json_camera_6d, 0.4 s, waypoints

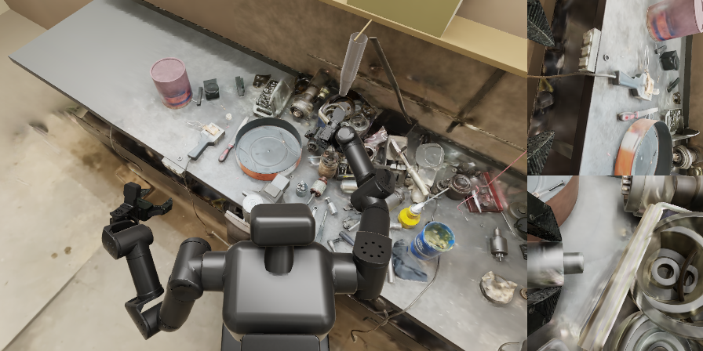R 238 -159 1517, -8 2 100, 84 53 6, 56. L -401 69 1292, 32 -38 87, 92 33 -19, 95. Camera 1293, -2 -49 -87
{"right": {"position": [0.238, -0.159, 1.517], "rotation": [0.531, -0.845, 0.066, 0.843, 0.535, 0.059], "gripper": 0.056}, "left": {"position": [-0.401, 0.069, 1.292], "rotation": [0.219, -0.864, -0.453, 0.923, 0.334, -0.190], "gripper": 0.095}}

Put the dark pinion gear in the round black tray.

{"right": {"position": [0.245, -0.170, 1.497], "rotation": [0.534, -0.843, 0.062, 0.841, 0.537, 0.068], "gripper": 0.014}, "left": {"position": [-0.401, 0.069, 1.292], "rotation": [0.219, -0.864, -0.453, 0.923, 0.334, -0.190], "gripper": 0.095}}
